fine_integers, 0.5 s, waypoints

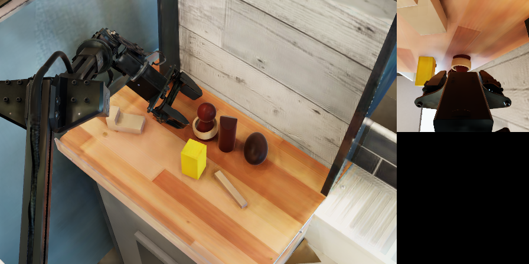R 391 184 49, 30 -72 -62, 92 38 0, 55. Camera 38 -166 672, 43 40 -81, 68 -74 0
39115,18367,4924,12885,19295,-6190,5548

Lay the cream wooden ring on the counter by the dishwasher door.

40022,15265,2431,12897,19138,-6492,5153
